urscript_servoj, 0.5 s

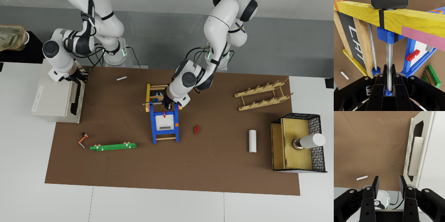R joints -12 -27 1 -128 -1 100 -13, 398 -455 298, 0 0 -100, 6 -100 0, 42. L joints -42 1 5 -115 -22 127 -118, 479 7 214, 3 -33 -94, 99 11 0, 10. Camera 875 42 1449, -27 -1 -96, -4 100 0
servoj([-0.2032, -0.4779, 0.0184, -2.2400, -0.0167, 1.7449, -0.2217]) # right
rq_move(134) # right
servoj([-0.7313, 0.0154, 0.0909, -2.0094, -0.3767, 2.2168, -2.0587]) # left
rq_move(227) # left

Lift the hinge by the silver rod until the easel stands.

servoj([-0.7232, 0.0136, 0.0969, -1.8597, -0.3536, 2.0734, -2.0968]) # left
rq_move(255) # left
